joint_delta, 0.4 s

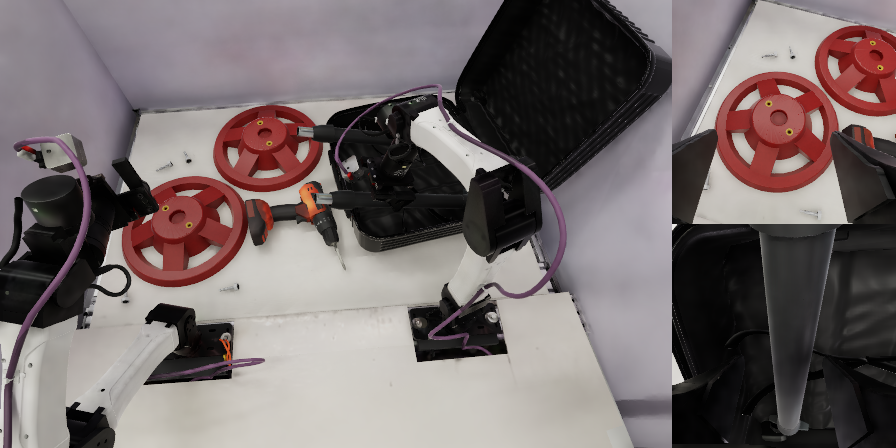R joints 19 96 82 -74 -18 -77, 277 -185 138, -8 30 -95, 99 13 -4, 68. L joints -14 34 68 -54 -27 -12, 187 335 344, 92 23 -32, 26 -96 6, 95. Camera -200 -33 870, 49 -2 -87, -7 -100 -2

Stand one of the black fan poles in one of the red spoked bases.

R516486428598494538499
